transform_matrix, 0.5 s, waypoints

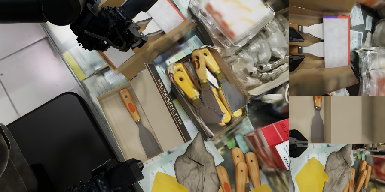R 206 -135 54, 64 -5 -77, -9 -100 -1, 2. L 392 160 45, 47 0 -88, 10 -99 5, 28. Camera 239 -122 951, 9 14 -99, 85 -52 0
right matrix: 0.764 -0.094 0.638 0.206 -0.078 -0.995 -0.054 -0.135 0.640 -0.008 -0.768 0.054; gripper: 0.002
left matrix: 0.877 0.101 0.469 0.392 0.113 -0.994 0.002 0.160 0.467 0.051 -0.883 0.045; gripper: 0.028

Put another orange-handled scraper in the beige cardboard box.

right matrix: 0.764 -0.094 0.638 0.206 -0.078 -0.995 -0.054 -0.135 0.640 -0.009 -0.768 0.054; gripper: 0.000
left matrix: 0.876 0.101 0.472 0.393 0.113 -0.994 0.003 0.159 0.470 0.051 -0.881 0.051; gripper: 0.000
